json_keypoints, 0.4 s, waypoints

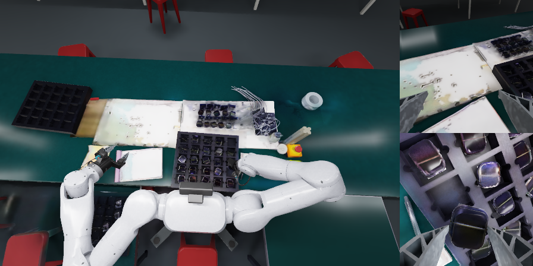R 225 -213 123, 12 20 -97, 47 85 23, 43. L 247 403 316, 75 -32 -59, -37 -93 3, 83. Camera 41 -3 1231, 33 0 -94, 4 -100 1
{"right": {"points": [210.9, -236.7, 239.8, 210.0, -240.0, 115.8, 239.9, -186.2, 130.3]}, "left": {"points": [157.5, 440.6, 386.1, 228.1, 355.1, 317.2, 266.2, 450.4, 314.5]}}

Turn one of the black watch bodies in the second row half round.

{"right": {"points": [199.3, -222.7, 223.6, 199.5, -241.4, 102.0, 201.3, -187.9, 105.6]}}
